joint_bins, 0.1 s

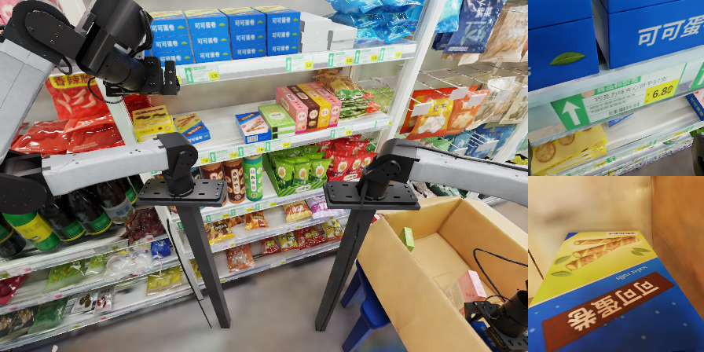R joints -119 175 95 -11 8 -34, -203 -554 -333, -11 8 -99, -99 -9 10, 91. L joints -52 10 53 -90 -43 -37, 110 275 223, 84 2 -54, 3 -100 1, 98. Camera -426 0 419, 76 4 -65, 4 -100 -2

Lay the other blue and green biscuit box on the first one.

128 128 128 128 127 128 203 128 128 128 128 128 128 255
